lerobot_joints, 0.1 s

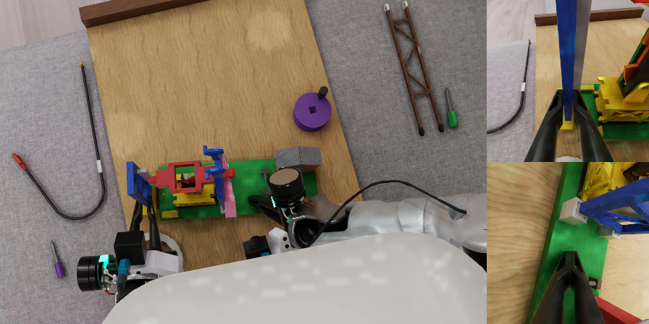R joints -56 -30 103 6 8 -8 23, 252 -19 33, 49 52 -70, 78 11 62, 0. L joints 8 9 -13 -3 -6 7 5, 271 132 76, 93 -11 -34, -12 -99 0, 8. Camera 163 17 781, 19 -4 -98, -20 -98 0
{"right_j1.pos": -56.1, "right_j2.pos": -29.5, "right_j3.pos": 103.2, "right_j4.pos": 6.4, "right_j5.pos": 7.7, "right_j6.pos": -8.1, "right_j7.pos": 23.5, "right_grip.pos": 0, "left_j1.pos": 7.7, "left_j2.pos": 9.0, "left_j3.pos": -12.9, "left_j4.pos": -3.4, "left_j5.pos": -5.7, "left_j6.pos": 6.5, "left_j7.pos": 4.9, "left_grip.pos": 21}

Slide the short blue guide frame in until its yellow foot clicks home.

{"right_j1.pos": -56.1, "right_j2.pos": -29.5, "right_j3.pos": 103.2, "right_j4.pos": 6.4, "right_j5.pos": 7.7, "right_j6.pos": -8.1, "right_j7.pos": 23.5, "right_grip.pos": 0, "left_j1.pos": 7.9, "left_j2.pos": 8.6, "left_j3.pos": -13.3, "left_j4.pos": -3.5, "left_j5.pos": -5.4, "left_j6.pos": 6.9, "left_j7.pos": 4.9, "left_grip.pos": 0}
